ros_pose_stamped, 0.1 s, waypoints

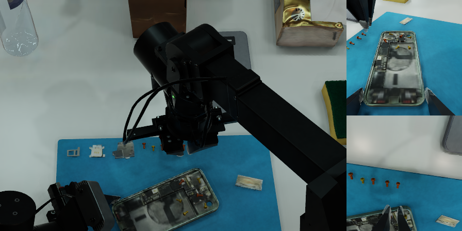R 379 -39 43, -1 0 -100, 19 -98 -1, 9. L 275 52 12, 38 -83 -41, -91 -41 0, 73. Camera 3 0 860, 47 -2 -88, -1 -100 2
right_pose: {position: {x: 0.3791, y: -0.0388, z: 0.0425}, orientation: {x: -0.996, y: -0.094, z: 0.007, w: 0.002}}
right_gripper: {position: 0.0090}
left_pose: {position: {x: 0.2751, y: 0.0525, z: 0.0124}, orientation: {x: 0.706, y: -0.455, z: 0.457, w: 0.293}}
left_gripper: {position: 0.0731}

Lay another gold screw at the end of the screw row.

right_pose: {position: {x: 0.3591, y: -0.0336, z: 0.0425}, orientation: {x: -0.983, y: -0.185, z: -0.001, w: -0.001}}
right_gripper: {position: 0.0086}
left_pose: {position: {x: 0.2757, y: 0.0521, z: 0.0133}, orientation: {x: 0.706, y: -0.457, z: 0.456, w: 0.292}}
left_gripper: {position: 0.0608}
